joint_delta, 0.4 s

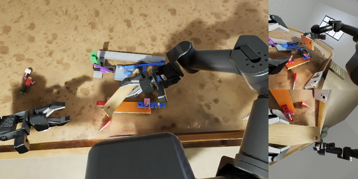R joints 84 -148 -41 -84 -3 -50 -20, 361 15 185, -15 96 -25, 47 29 84, 56. L joints -49 86 -86 -89 -15 -71 13, 289 261 201, 20 -97 -17, -57 3 -82, 70. Camera 146 -2 848, 30 -4 -95, -11 -99 0

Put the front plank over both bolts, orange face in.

R464509552435388542572485 L501502499498502502497501
